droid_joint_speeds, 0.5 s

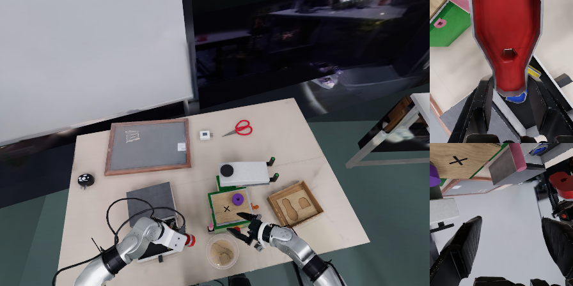R joints -56 -92 57 -28 -81 -19 -24, 266 -73 196, 37 82 -43, -82 51 27, 64. L joints -69 91 -57 -33 -27 24 -70, 228 132 152, 8 -35 -93, -91 35 -21, 34. Camera 73 -4 1067, 50 1 -87, 3 -100 1

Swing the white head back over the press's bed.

[-0.06, 0.03, 0.14, 0.22, 1.94, -0.42, 0.74, 0.21, 0.20, 0.11, -0.13, 0.24, 0.63, -0.94, 0.07, 0.78]
